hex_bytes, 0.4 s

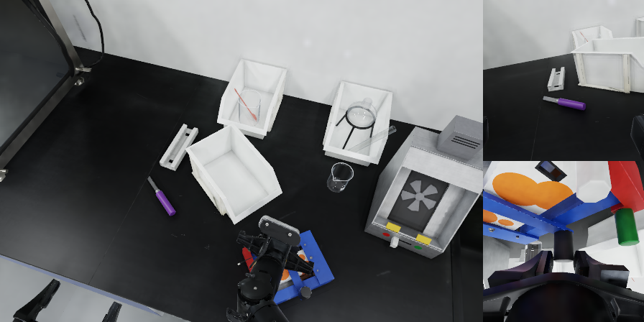R 91 696 248, 31 58 75, -92 -1 39, 22. L -281 623 102, 32 6 94, 93 19 -33, 98. Camera 790, 0 84 54, 100 -1 0

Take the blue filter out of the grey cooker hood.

83680982D80D80D7E8FFF800800800800800800000
